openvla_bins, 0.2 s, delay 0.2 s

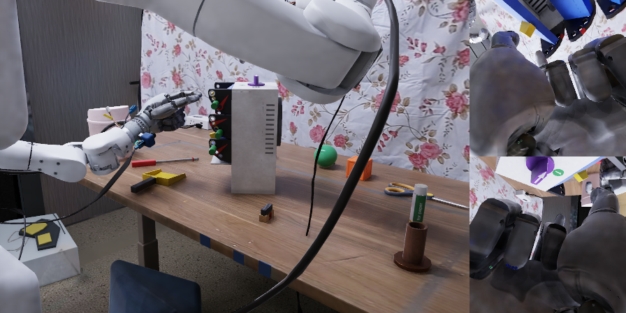R 26 -242 988, -40 76 52, -9 53 -84, 49, tips -61 -140 231, -60 -199 231, -25 -142 131, -7 -151 124, 12 -154 121. L -98 -154 1072, 99 -12 -11, 7 -28 96, 31, tips -53 146 227, -55 186 227, -20 145 129, -1 149 123, 18 154 119. Camera 394, 0 -96 -28

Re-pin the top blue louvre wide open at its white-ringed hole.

114 132 114 157 150 157 96 129 126 128 129 130 128 128 128 128 128 128 128 128 128 128 128 127 129 128 128 128 80 128 128 128 128 128 128 128 128 128 128 128 128 128 128 128
